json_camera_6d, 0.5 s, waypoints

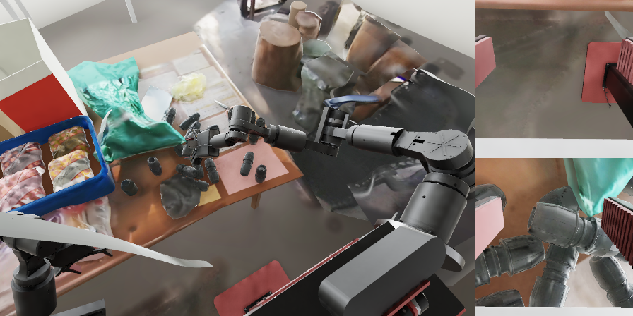R -206 -37 1086, -58 7 81, 1 -100 10, 72. L -438 322 812, 0 53 85, 86 -43 27, 86. Camera 1036, 2 -52 -85
{"right": {"position": [-0.206, -0.037, 1.086], "rotation": [-0.817, -0.067, -0.572, 0.013, -0.995, 0.097], "gripper": 0.072}, "left": {"position": [-0.438, 0.322, 0.812], "rotation": [-0.508, -0.734, 0.451, 0.861, -0.430, 0.271], "gripper": 0.086}}

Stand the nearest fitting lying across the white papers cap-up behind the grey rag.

{"right": {"position": [-0.127, -0.107, 1.140], "rotation": [-0.878, 0.422, -0.228, -0.383, -0.903, -0.197], "gripper": 0.073}, "left": {"position": [-0.439, 0.322, 0.812], "rotation": [-0.508, -0.734, 0.451, 0.861, -0.429, 0.272], "gripper": 0.086}}
